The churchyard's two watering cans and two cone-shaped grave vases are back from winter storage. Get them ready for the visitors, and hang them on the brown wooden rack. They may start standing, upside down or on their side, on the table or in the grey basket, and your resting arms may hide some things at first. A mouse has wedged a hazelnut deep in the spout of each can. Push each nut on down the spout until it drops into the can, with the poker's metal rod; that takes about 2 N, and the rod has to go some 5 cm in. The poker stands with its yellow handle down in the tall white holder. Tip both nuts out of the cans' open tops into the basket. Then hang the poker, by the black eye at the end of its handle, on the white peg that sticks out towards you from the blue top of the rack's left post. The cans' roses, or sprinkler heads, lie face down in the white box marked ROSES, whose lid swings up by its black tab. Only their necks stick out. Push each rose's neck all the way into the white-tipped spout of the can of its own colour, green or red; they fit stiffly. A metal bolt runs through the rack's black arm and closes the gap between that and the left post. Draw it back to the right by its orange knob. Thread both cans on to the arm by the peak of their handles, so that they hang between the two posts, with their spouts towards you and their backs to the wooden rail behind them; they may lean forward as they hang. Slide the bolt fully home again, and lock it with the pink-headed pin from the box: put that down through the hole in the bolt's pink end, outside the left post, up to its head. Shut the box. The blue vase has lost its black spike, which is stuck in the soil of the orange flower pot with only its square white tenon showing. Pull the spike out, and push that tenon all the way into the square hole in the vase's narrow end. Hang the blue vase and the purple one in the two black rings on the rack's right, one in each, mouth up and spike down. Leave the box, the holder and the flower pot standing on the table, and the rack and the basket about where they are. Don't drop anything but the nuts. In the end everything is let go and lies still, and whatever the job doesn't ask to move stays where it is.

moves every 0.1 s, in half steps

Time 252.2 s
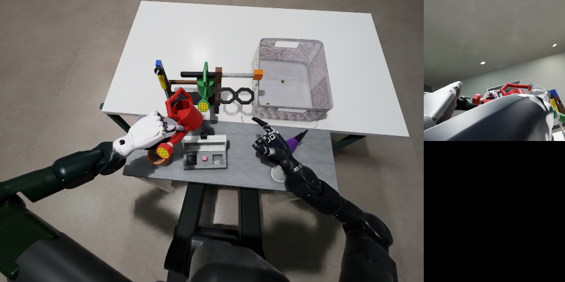C568 R531619302427434517500525597090e613653237 L475625306580557521547420537020e385599252

R494516499495498495500 L456536552499476518490
R494516499495498495500 L469538558497476519490
R494516501497498494500 L480536552496480515490
R494516501497498494500 L495532554496482513490
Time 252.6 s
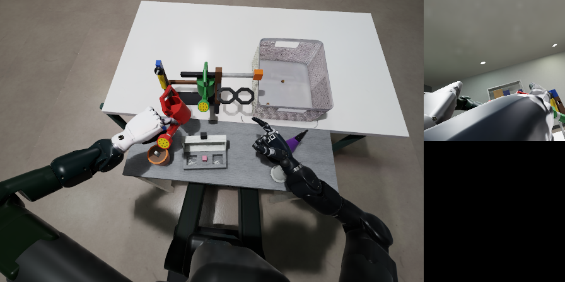C568 R530619302427434517500525597090e613653237 L469635316566568531551429548020e386599253

R494516501495498495500 L506534560494482513490
R494516499495498495500 L513530557494484513490
R494516499497498494500 L518522548495486509490
R494516501497498494500 L519512539497490507490
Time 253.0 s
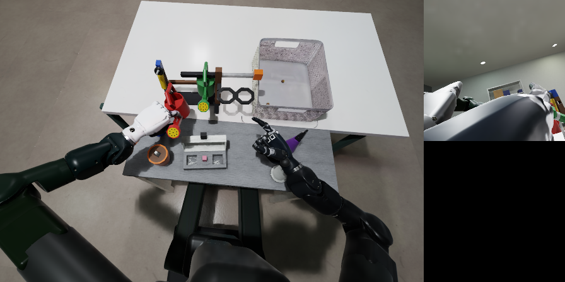C568 R530619302427434517500525597090e613653237 L470643326556576534552437558020e389602259

R494516501495498495500 L517508532499492504490
R494516499495498495500 L515504528498494502490
R494516499497498494500 L511498516
R494516501497498494500 L507494517
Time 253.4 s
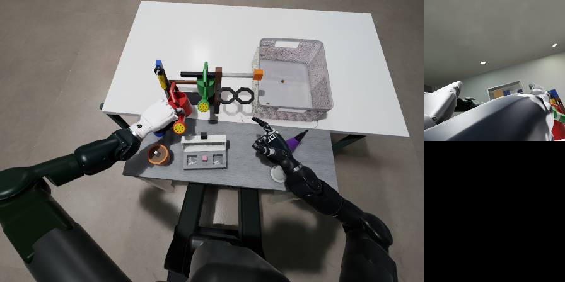C568 R530619302427434517500525597090e613653237 L472645330553578533551440561020e392604262

R494516501495498495500 L505494519502498500490
R494516499495498495500 L506496521
R494516499497498494500 L507494517502498500490e507512505
R494518501497498494500 L507494517e507514505
